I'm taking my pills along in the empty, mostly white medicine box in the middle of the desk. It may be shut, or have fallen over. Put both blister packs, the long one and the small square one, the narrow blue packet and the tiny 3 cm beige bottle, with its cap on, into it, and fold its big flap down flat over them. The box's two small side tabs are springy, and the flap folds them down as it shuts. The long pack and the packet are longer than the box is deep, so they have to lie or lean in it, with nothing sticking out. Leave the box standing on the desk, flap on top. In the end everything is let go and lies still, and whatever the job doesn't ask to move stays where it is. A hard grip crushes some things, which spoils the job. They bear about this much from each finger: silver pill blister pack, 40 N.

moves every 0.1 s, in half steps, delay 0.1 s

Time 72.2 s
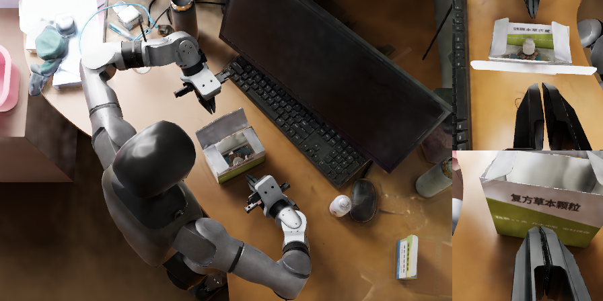C575 R507865335442539571578502563000e528815273 L488845368537571440418496444001e426811385

L501542504485488481500
L505510504494494487500
L507492503498498494500
L503494500
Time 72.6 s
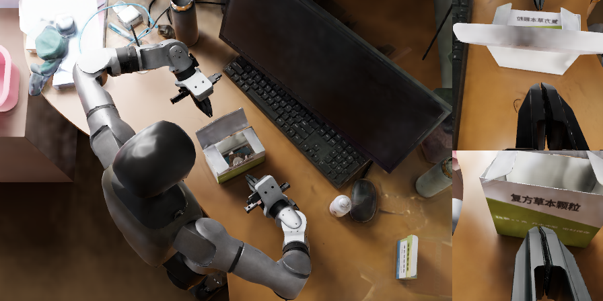C575 R507865335442539571578502563000e528815273 L487853369546563438421498439000e422815384

L503494500
L503494500
L501494502
L501496502
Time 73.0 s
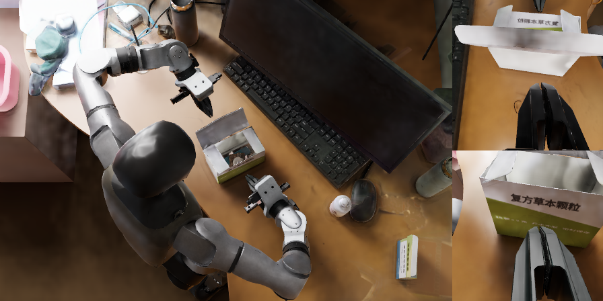C575 R507865335442539571578502563000e528815273 L487853369547562437421498439000e422815384

hold
hold
hold
R494506512 L516486481
R487510524 L531474461500500497500
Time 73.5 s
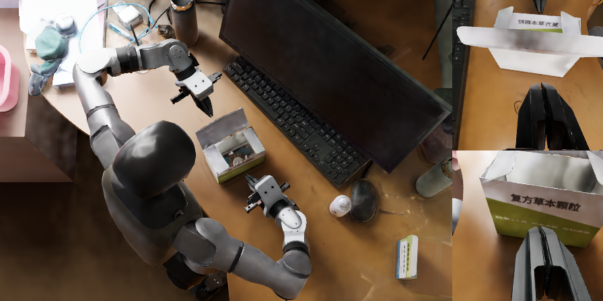C575 R507865335442538572578502563000e528816273 L488852369547562437421498439000e422815384

R481514533 L540472438
R481514533 L541476425
R489510522 L540494421
R495506511 L537510420
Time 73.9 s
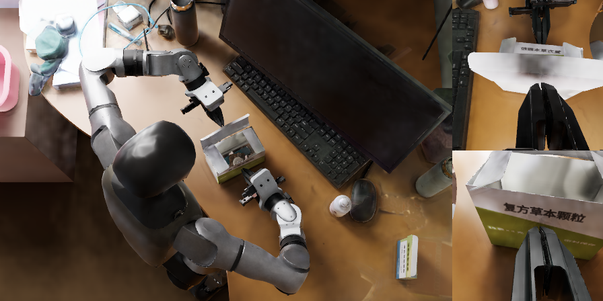C575 R504867340442538572578502562000e528818276 L495847359549561438421501439000e426815385

R501502504 L531540429
L526556440
L517560461
L510558479e516544489
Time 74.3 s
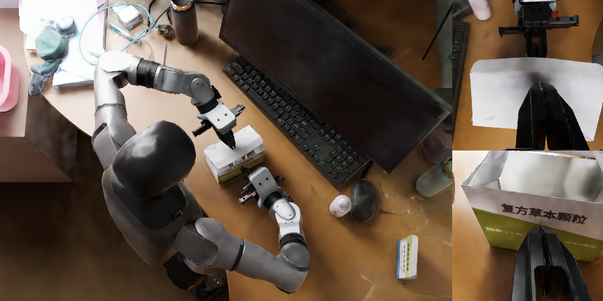C575 R504868341442538572578502562000e529818277 L501852347549560437421499439000e434820385

L503546493e505536489
L502536496
R515490482 L501518502
R531480464 L500510497
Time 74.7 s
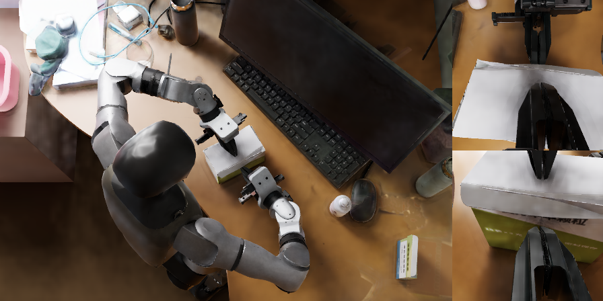C575 R504868341442539571578502563000e529818276 L502859346549561438422499438000e435826384

R530476462501500502510 L497508495
R522478475501502502510 L497508495
R513482484501502502520 L497482495501502502506
R511482485500502503514 L495456496501502502506
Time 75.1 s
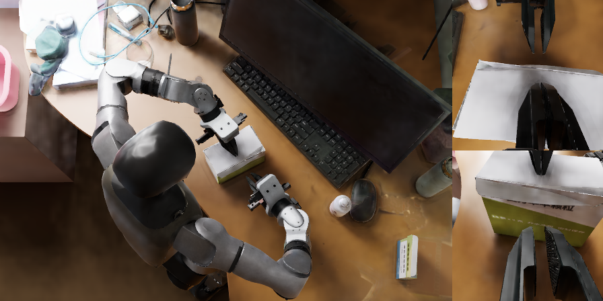C575 R508865335442540571578501563012e528815273 L502859346549561438422500438000e435825384

R509480489502502503521 L491448501500502500514
R509480489501502502515 L489458505499502498513
R509480489501502502521 L487470509498502501522
R509480489501500502515 L488468511500502500516
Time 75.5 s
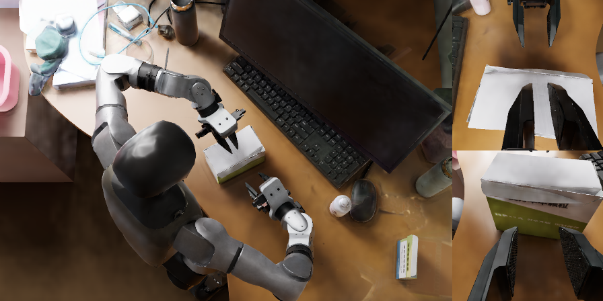C575 R510862333442540571578501562038e528813271 L501852348549562439422500438016e434822385

R508480490501500502522 L488468514499502498524
R510480490501500502515 L488468514499502498516
R509480489501502502520 L489468512499502498523
R509480489501502502514 L488468514499502498516
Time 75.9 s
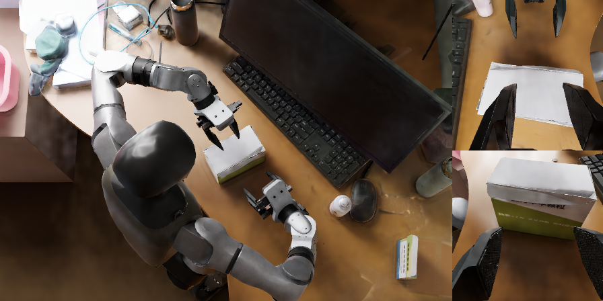C575 R512859331442540571578502563067e527810270 L498847351549562438422500438048e431818386

R509482491501502502516 L488468514499502498523
R507484493502502503510 L488468514499502498516
R505490497502502503505 L491470511499502498519
R505492497 L492474513499500498512
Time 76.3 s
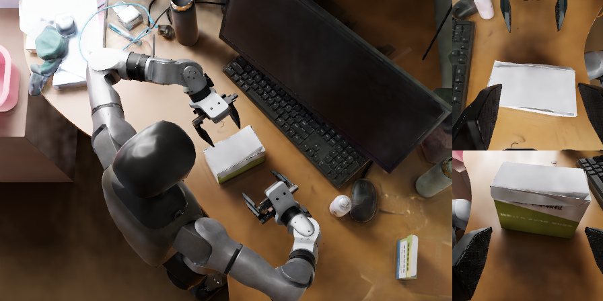C575 R513857330442539571578502563082e527809269 L496843353548562438421499438072e429815386

R503498498 L496482508499500498507
R503498498 L498488504
R504498499 L500494500
L500496500
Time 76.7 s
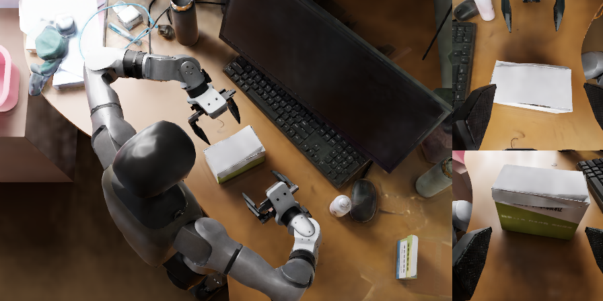C575 R513857330441538571578502563082e527809268 L495841354548562438421499438081e428814386

L502496499
L503496500
hold
hold
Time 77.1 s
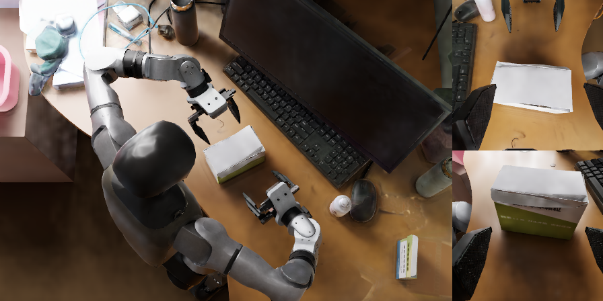C575 R513856330442538572578502562082e527808268 L495840354548561438421500438081e428814386

hold
hold
hold
hold
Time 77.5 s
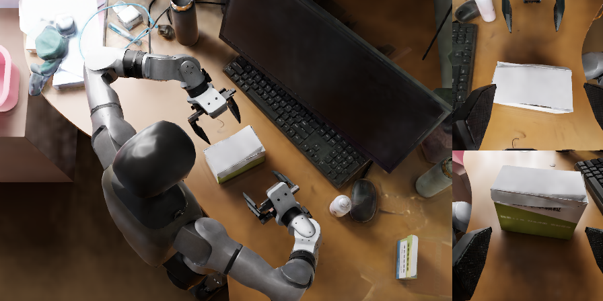C575 R513856330442538572578502562082e527808268 L495840354548561438421500438081e428814386

hold
hold
hold
hold
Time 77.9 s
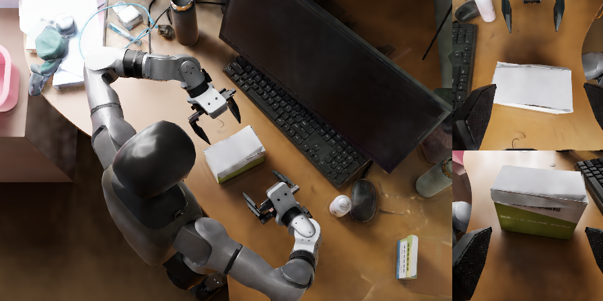C575 R513856330442538572578502562082e527808268 L495840354548561438421500438081e428814386

hold
hold
hold
hold
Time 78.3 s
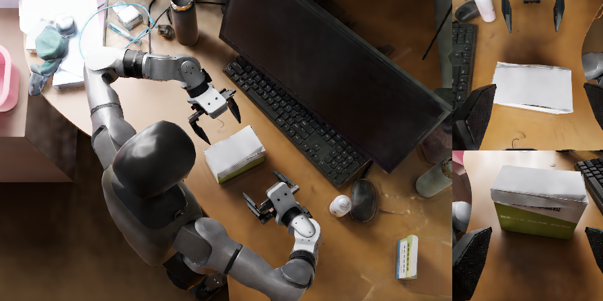C575 R513856330442538572578502562082e527808268 L495840354548561438421500438081e428814386

done
